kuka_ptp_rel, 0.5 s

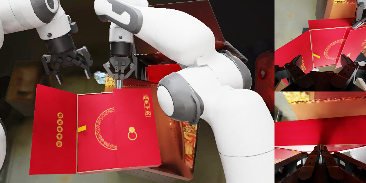R joints 16 64 10 -54 19 66 -18, 484 59 104, -85 10 -52, -9 -100 -5, 2. L joints 5 10 -7 -116 -9 97 -46, 452 196 216, -48 -16 -86, 8 -99 14, 85. Camera 83 12 849, 44 -2 -90, -6 -100 0

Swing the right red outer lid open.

R: PTP_REL {A1 -1.02, A2 -6.43, A3 -0.44, A4 -3.37, A5 -2.88, A6 -4.69, A7 -3.59}
L: PTP_REL {A1 -1.33, A2 -6.00, A3 -1.30, A4 -9.24, A5 -5.50, A6 11.88, A7 2.05}
L: GRIP(85.0)
